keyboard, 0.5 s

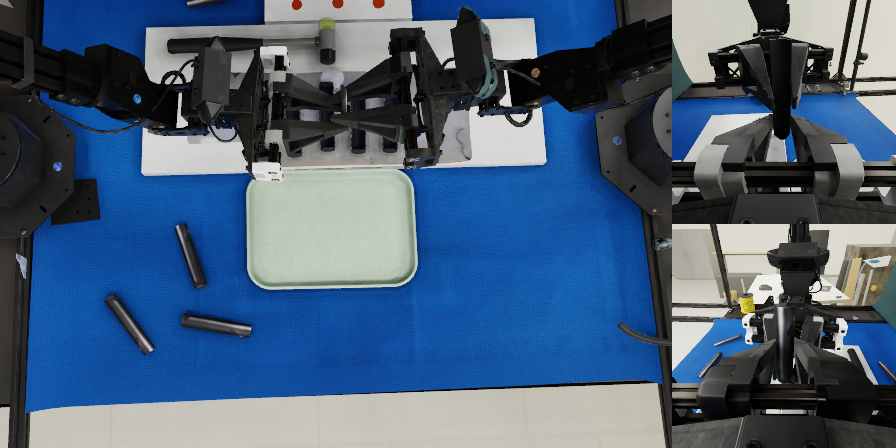R 8 707 268, -99 2 -11, -11 1 99, 15. L -1 741 267, 100 -1 -4, -4 0 -100, 16. Camera 925, 0 98 19, 100 0 0

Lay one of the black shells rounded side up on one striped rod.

R> d1 x7 L> z26
